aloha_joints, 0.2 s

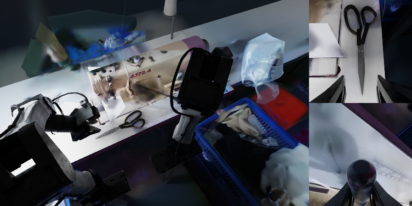R joints -47 95 49 -45 -20 95, 213 -308 21, 24 24 -94, -62 78 4, 23. L joints 9 84 51 -64 39 101, 217 88 100, 0 -64 -77, -100 -2 2, 40. Camera -126 2 703, 47 -24 -85, -44 -90 0
[0.162, 1.468, 0.885, -1.124, 0.683, 1.757, 0.41, -0.825, 1.656, 0.857, -0.788, -0.344, 1.651, 0.23]

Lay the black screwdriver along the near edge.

[0.162, 1.468, 0.885, -1.124, 0.683, 1.757, 0.40, -0.833, 1.632, 0.881, -0.812, -0.344, 1.643, 0.00]
